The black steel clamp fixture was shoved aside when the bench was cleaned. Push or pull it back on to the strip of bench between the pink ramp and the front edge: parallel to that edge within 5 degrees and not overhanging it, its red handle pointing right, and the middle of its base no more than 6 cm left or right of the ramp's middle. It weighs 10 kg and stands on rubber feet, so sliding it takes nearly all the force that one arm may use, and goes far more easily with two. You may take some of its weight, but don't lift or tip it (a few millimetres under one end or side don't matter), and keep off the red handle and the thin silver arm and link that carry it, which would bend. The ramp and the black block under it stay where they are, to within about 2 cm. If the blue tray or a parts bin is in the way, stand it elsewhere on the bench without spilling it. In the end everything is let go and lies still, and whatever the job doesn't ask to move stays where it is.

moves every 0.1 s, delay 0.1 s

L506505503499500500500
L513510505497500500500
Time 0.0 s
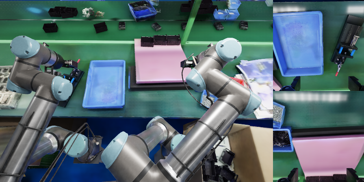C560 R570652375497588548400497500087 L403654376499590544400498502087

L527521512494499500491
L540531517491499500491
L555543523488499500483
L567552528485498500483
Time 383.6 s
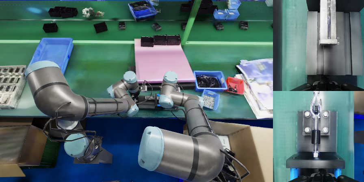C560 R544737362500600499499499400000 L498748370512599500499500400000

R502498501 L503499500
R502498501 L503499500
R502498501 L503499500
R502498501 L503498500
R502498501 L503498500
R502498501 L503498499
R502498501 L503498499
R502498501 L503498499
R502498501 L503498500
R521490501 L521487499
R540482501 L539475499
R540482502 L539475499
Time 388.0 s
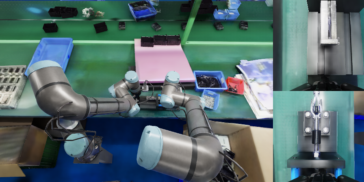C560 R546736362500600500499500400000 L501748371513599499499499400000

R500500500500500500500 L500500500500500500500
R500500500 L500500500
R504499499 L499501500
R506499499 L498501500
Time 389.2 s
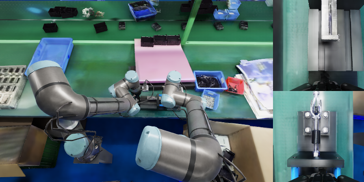C560 R548736361499600500499500400000 L500747371513599499499500400000

hold
R500504501 L503503499500500499500
R499507501500500499500 L506505498500500498500
R501505501 L508504498
R503502501 L508501498
R503500501 L507500498
R503499501 L505499499
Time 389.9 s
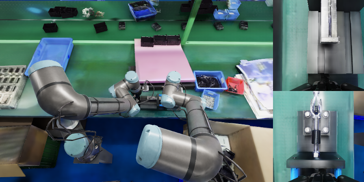C560 R548737361500600500499500400000 L501748370514599499499500400000

R502499501 L504499499
R502500501 L503499500
R502500501 L503499500
R502500501 L502499500
R502499501 L502499500
R502499501 L502499500
R502499501 L503499500
R502499501 L503499500
R502499501 L503499500
R502499501 L503499500
R502499501 L503499500
R520491501 L519487500
R537483500 L536475499
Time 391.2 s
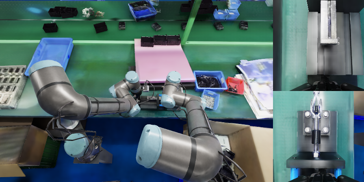C560 R548737361500600500499500400000 L502748370514599499499499400000

R537484501 L536475499
R500500500500500500500 L500500500500500500500
R500500500 L500500500
R498501501 L495503500
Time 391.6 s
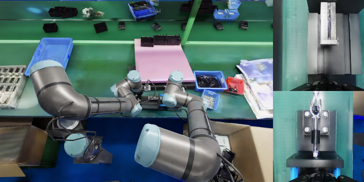C560 R549736361498600499500499400000 L503747370513599499499499400000

R497501501 L496503500
R493504501 L497502500
R494503501 L498502500
R495503500
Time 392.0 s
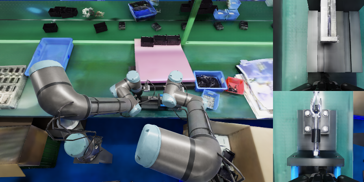C560 R549736361498600499499499400000 L503747370513599499499499400000

R496502500
R498501500
hold
hold
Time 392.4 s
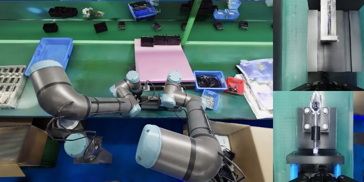C560 R548737361499600499499499400000 L502748370513599499499499400000

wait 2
R503502501500500499500 L503501501
R507504501501500498500 L505503502
R508502501 L506501502
R509499501 L508499501
R507498501 L506498501
R505498500 L505498500
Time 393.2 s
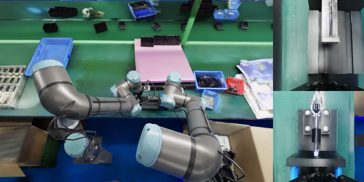C560 R549737362500600500499500400000 L503748371513599499499499400000

R503498500 L503498500
R502499500 L502498500
R502499500 L502498500
R502499500 L502498500
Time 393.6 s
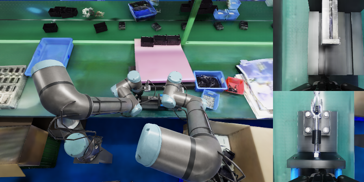C560 R550737362500600500499500400000 L504748371513599499499499400000

R502499500 L502498500
R502499500 L502498500
R502499500 L502498500
R502499500 L502499500
R502499500 L502499500
R502499500 L502499500
R502499500 L502499500
R519491500 L518487500
R536484500 L534475500
R536484500 L534475500
R500500500500500500500 L500500500500500500500
hold
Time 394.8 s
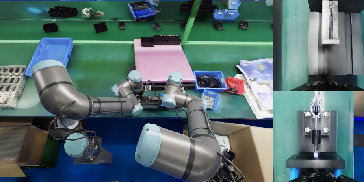C560 R551737361499600500500500400000 L505747371512599499499499400000

R495502501 L495503500
R489504501 L492505500
R490504499 L488508500
R492503500 L489507500
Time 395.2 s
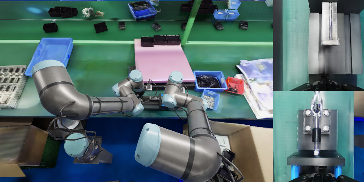C560 R550737361500600500500500400000 L505747371512599499499499400000

R495502500 L491505500
R497501500 L494503500
L496502500
L498501500
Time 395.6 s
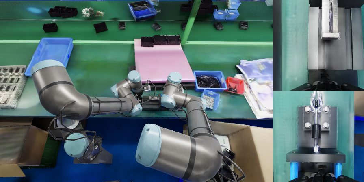C560 R549737361500600500500500400000 L503748371512599499499499400000

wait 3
R503493500 L502493500
R506486500 L505485500
R506474500 L504471500500500499500
R506463502 L504459500
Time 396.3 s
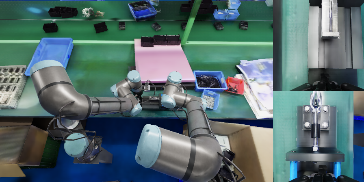C560 R549736361499600500500500400000 L503747371512599499499499400000

R503447501 L502443500501500498514
R501435501 L501430500
R501424501500501499539 L500419500501500498540
R500417500500501499539 L500412500501500499540
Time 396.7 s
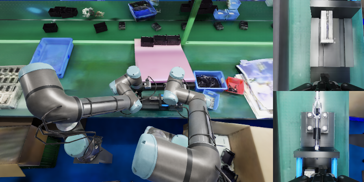C560 R550725361499600500500500400000 L504735371513599499499499400006

R500417500500501499540 L500413499500500499540
R500419499500500499540 L500415499500500500540
R500432499500500500540 L500429499500500500540
R500444499500500500540 L500441499500500500540
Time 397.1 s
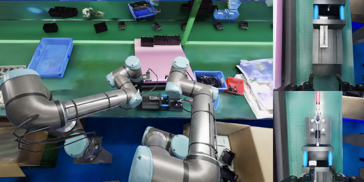C560 R550706362500600500499500400035 L504714371514599500499500400046

R500462499500500500540 L500460499500500500536
R500476500500500500540 L500475500500500500533
R501487500500500500534 L500486500500500500521
R501493500500500500518 L500493500500500500508
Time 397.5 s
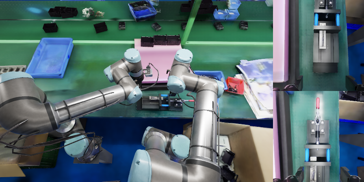C560 R550696361500600499499499400074 L504703371514599500499500400083

R501496500501500500508 L500497500
R501497500501500500507
R501498500
hold
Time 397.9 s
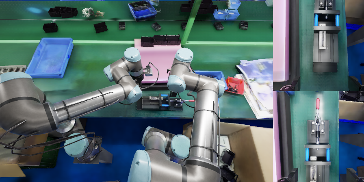C560 R550695361500600500499500400087 L504702371514599500499500400087

hold
hold
hold
hold
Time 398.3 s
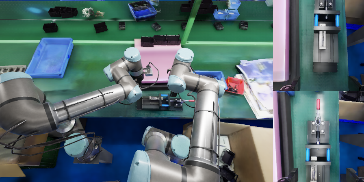C560 R550694361500600500499500400087 L504702371514599500499500400087

hold
hold
hold
hold
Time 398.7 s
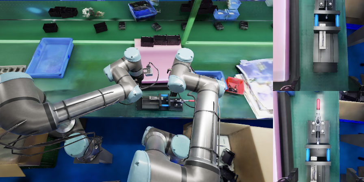C560 R550694361500600500499500400087 L504702371514599500499500400087

hold
hold
hold
hold
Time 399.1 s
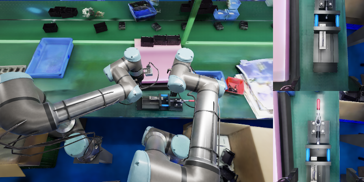C560 R550694362500600500499500400087 L504702371514599500499500400087

done
